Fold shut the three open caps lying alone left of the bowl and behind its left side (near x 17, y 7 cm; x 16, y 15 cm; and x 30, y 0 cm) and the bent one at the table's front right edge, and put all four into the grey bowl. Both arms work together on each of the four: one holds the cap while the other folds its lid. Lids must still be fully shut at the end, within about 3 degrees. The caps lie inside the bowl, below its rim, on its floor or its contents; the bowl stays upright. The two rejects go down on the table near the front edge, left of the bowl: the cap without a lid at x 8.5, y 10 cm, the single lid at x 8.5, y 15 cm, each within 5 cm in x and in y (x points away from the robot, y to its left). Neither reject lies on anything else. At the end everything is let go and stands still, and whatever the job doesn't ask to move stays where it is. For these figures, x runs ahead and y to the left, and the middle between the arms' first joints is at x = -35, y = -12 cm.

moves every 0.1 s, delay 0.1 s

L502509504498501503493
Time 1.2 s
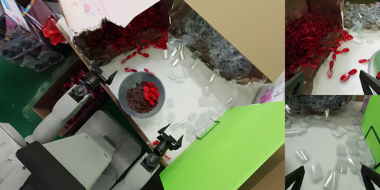C584 R543770233563538568574499432089e432757119 L454763320564531570574499432089e351759199

R500503499 L503520507496502506493
R501503499 L506529511494504508486
R501502499 L506535514493504510486
L505529513494503509486
L506527513494503509486
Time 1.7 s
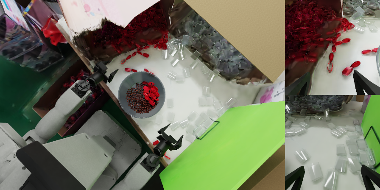C584 R543770233563538568574499432089e432757119 L456774324563544564570501429067e352761206

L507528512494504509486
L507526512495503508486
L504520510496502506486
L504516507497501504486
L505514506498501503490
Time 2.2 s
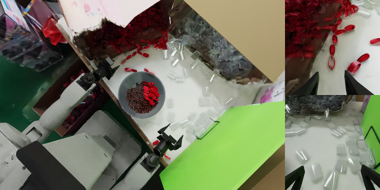C584 R543770233563538568574499432089e432757119 L459784329560556557567503426038e354763217

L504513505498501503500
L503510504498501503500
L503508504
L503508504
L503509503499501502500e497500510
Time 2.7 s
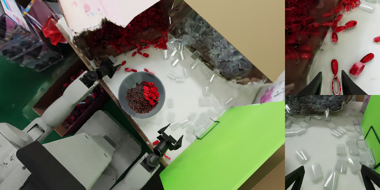C584 R543770233563538568574499432089e432757119 L461789331559560554566503425031e356764221

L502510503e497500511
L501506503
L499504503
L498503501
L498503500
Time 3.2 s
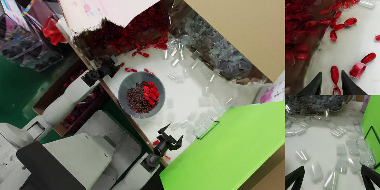C584 R543770233563538568574499432089e432757119 L462791332559561553565503424031e356764224

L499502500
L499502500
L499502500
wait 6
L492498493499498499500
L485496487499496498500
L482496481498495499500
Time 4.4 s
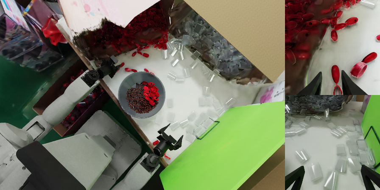C584 R543770233563538568574499432089e432757119 L461791331558561554566503425031e355764223

L484499479497496500500
L488498482498497500500
L489497487
L490499490499498500500
L492499492
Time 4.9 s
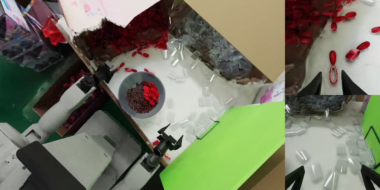C584 R543770233563538568574499432089e432757119 L455790323556562555570501428031e352762213

L495499496e495498498
L498502497499499500500e495499502
L499505498498500501500
L500507497
L500507497
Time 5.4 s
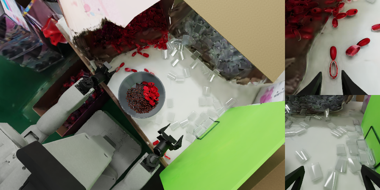C584 R543770233563538568574499432089e432757119 L453790322555563555571500430031e351761211

L500506498
L500502499
hold
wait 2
L503508502
L505514503
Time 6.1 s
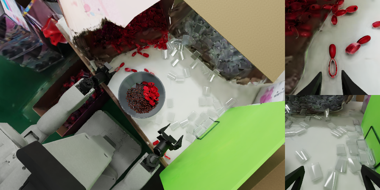C584 R543770233563538568574499432089e432757119 L453792321555563555571499429031e351762211

L505514503
L505508505
L506506506
L506505505
L504506503
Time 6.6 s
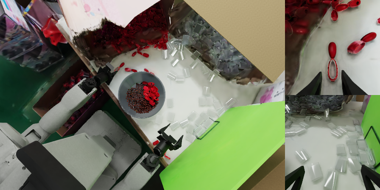C584 R543770233563538568574499432089e432757119 L455798323555564554571500429031e352762213

L504505503
L504504503
L504504504e499501508
L504504504e499501508
L504503503
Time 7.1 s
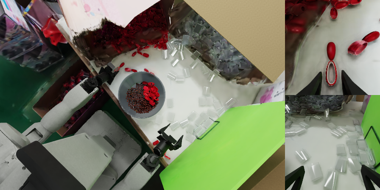C584 R543770233563538568574499432089e432757119 L457801323555564554571499429031e353763214

L501500504
L500499503
L500499502500500499493
L500499502500500499493
L500499501500500500488
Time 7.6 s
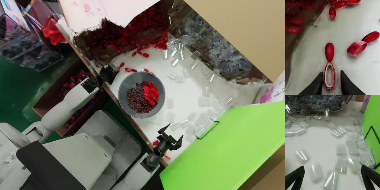C584 R543770233563538568574499432089e432757119 L457802324555564554570499429026e353763215

L500499501500500500492
hold
hold
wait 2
L500500501500500500493
L499500501500500500493
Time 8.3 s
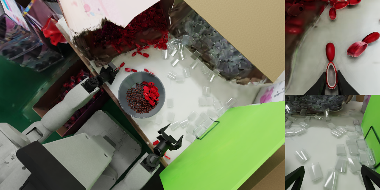C584 R543770233563538568574499432089e432757119 L458802324555564554570499429018e353763216

L500500500500500500493
hold
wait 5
R494495509503497502493 L498491498
R488489518505493504493 L497481497
R483485526507490506486 L502472495500503498490
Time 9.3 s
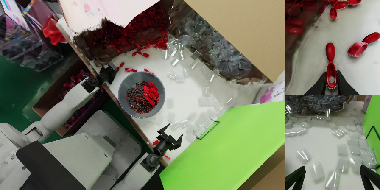C584 R542770234561538570575501434084e433757120 L457800324555564554570499429018e353763216

R482481529508490506486 L505469495500507497490
R487483523506492504486 L504476495500507499490
R487485522506492504486 L507475495501508499490
R486485523506491505486 L514471492501511497490
R485484525507491505486 L517468491501512496490e482495529
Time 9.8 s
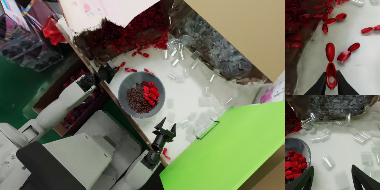C584 R533764246545534583584516448056e436759123 L460787321563562547562496422018e348762221

R486483525507491504486 L519468492502512497490e483495534
R485484525507491505486 L520469491503513497490
R486485524506492505486 L520471490503513497490
R486484524506492505486 L522472487502512497490
R485484525507491505486 L524473485502512497490
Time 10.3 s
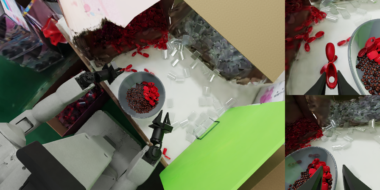C584 R525755258528527592589529464028e441762128 L470773315575557533544495410018e342760234

R485485525507491505486 L525474486502512497490e498495534
R486486525507491505488 L525475486502513497490e499494537
R486485525507491505491 L525477486502513498490
R486485525506492505494 L525477486502512498490
R486485525506492505500 L527478483501512497490
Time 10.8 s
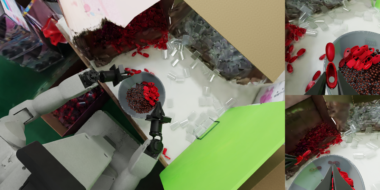C584 R518748270511517598590540483001e446764135 L482762307583553517523495403018e343758249

R485484525507491505500e516504515 L527480482501512497490
R487486523506492505500e517504513 L525482485500511498490e510493534
R492491515504495503500 L517487491500508499490e506493530
R498496506 L512491496501506500490
L511492498501505499490
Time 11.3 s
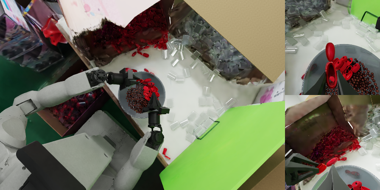C584 R511741280498508600588548498000e450766141 L494754297587550500504494400018e348756262

L512495492499506499490
L511495492499505500490e505495518
Re506500496 L509494496500503500490e503493518
Re506500496 L506495498501503500490
L505496499500502499490
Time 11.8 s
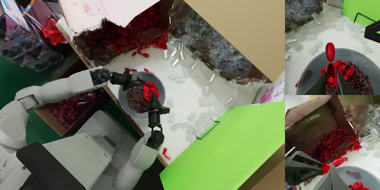C584 R511741280498508600587548498000e451766141 L498752294587549492495492400018e351755269

L505497498500502499490
L506498494499503500490e501494514
L506498495e500492516
L502497501
L500497506
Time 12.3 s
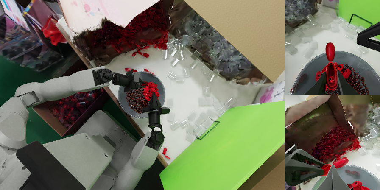C584 R511742280498508600588548498000e452766141 L501751291586549488491491401018e352753273

hold
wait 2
R500502511
R500504522
R500503530
R501499532
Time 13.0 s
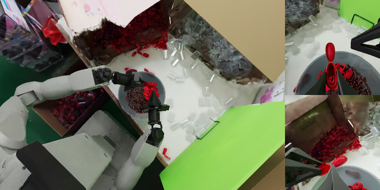C584 R511744285498509600588548498000e453767143 L501750292586549489492492401018e352752274

R503504527
R506509521e514501514
R509518510e513501502
R510524501
R505528496
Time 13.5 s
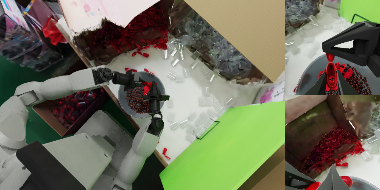C584 R512748296498507600587548499000e457767151 L501751292586549489492492401018e352752274

R496529496
R483524497
R475518498
R475508499
R478501500
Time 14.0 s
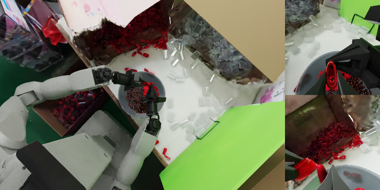C584 R508759294498509600588548498000e455767147 L501750292586549489492492401018e352752274

R484492501
R489486501
R494487501
R494488501e503500498
R495491501e504500498
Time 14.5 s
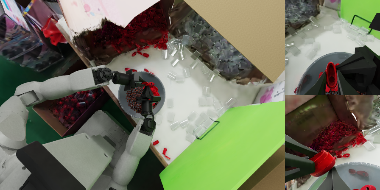C584 R503757295499510599588548496000e451767146 L501750292587548489492492401018e352752274

R495493500 L500502499
R498502499 L500503498
R500511499 L500503498
R502515492 L500502499
R502514486
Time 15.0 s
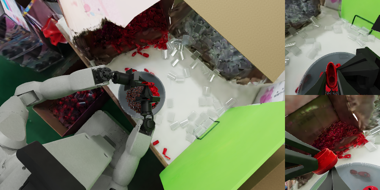C584 R502757295498508600588548498000e452767145 L501750293587549490492493401018e352752274

R502511487
R502507487
R501502489
R502500489
R502501490
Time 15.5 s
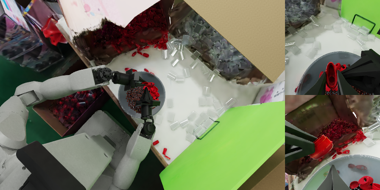C584 R502761289498508600587548498000e451766140 L501750293587549490492492401018e352752274

R501502490
R501501491
R501501491
R501501492
R501502495
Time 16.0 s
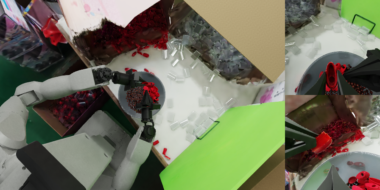C584 R502760285498508600587548498000e451765137 L501750293587549490492492401018e352752274

R501502498
R502501499
R502501499
R502501499
hold
hold
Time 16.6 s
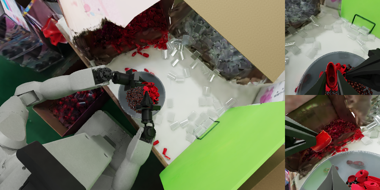C584 R502761285498508600588548498000e450765135 L501750293587549490492492401018e352752275

hold
R500497493 L495512496503506505490
R500494485 L490523492506511510490
R500491475 L485531495509512514490
R499490469 L485531500510511514490
R499494479 L491517503507507508490e496479529
R498494477 L493516502505506507490e498480527
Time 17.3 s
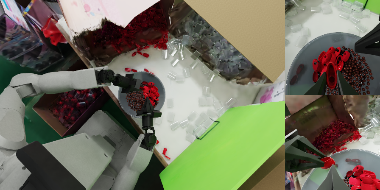C584 R503756275499508600588548497000e449763128 L496763287574564480475499403018e349745286

R498490472 L490522500506508509490
R499490473 L492520501506508508490
R498498485 L492521501507509509490
R497500497 L492526499508511512490
L493526500509513514490
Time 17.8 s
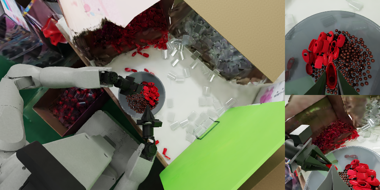C584 R504753265499508600588547497000e448760119 L491774284559577476460503408018e351737296

L497521504509512513490
L503517506509511510490
L507515507508509508490e527487520
L507509504505505505490e520491514
L508505501
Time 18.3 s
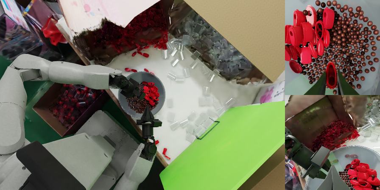C584 R503753265498508600588548498000e447760119 L489787283537590478442504418018e360731305

L508506503
L505510500
L503511498
L501510497
L500507497
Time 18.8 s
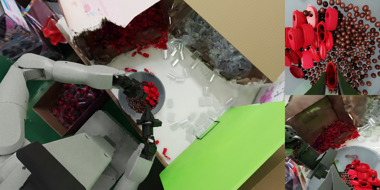C584 R503753265498508600588548498000e447760119 L491790284537591479442504419018e364731306

L501506498
L502507498
L502509498
L501506497
L500504498
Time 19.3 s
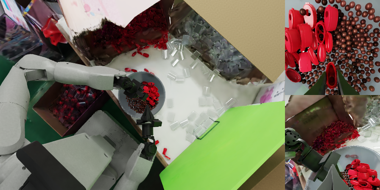C584 R503753265498508600588548498000e447760119 L492792283537591479442504419018e365732305

L500501499500500500514
L500501500500500500513
L500501500500500500511
hold
hold
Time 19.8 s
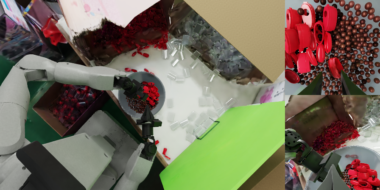C584 R503753265498508600588548498000e447760119 L492793283537591478442504419029e365733305

hold
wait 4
L497490501
L494479503
L490466505498498498500
L487458509496495496500
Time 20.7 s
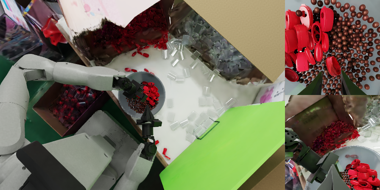C584 R503753265498508600588548498000e447760119 L490789282537590477442503419029e362732305

L482456510494491494500
L475460505490488493500
L469466498488487493500
L468467496487487493500
L467462496486486492500e448485485
